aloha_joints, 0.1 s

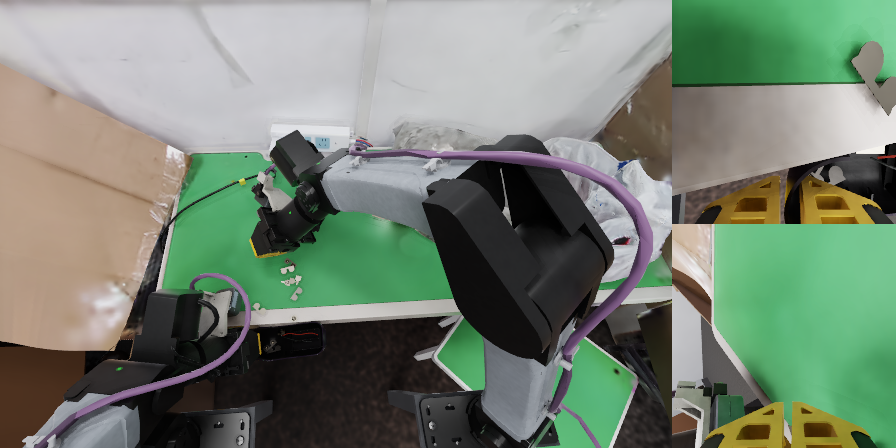R joints 36 121 79 -30 -44 21, 285 123 51, -23 69 -68, 28 -62 -73, 0. L joints -9 56 5 -20 23 -17, 137 145 -21, 25 -42 -87, 1 -90 44, 5. Camera 69 13 561, 46 -5 -89, -6 -100 3
[-0.153, 0.973, 0.088, -0.344, 0.393, -0.291, 0.06, 0.632, 2.114, 1.385, -0.525, -0.770, 0.375, 0.00]

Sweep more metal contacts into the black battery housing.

[-0.153, 0.973, 0.088, -0.344, 0.393, -0.291, 0.00, 0.564, 2.268, 1.636, -0.842, -0.818, 0.132, 0.00]
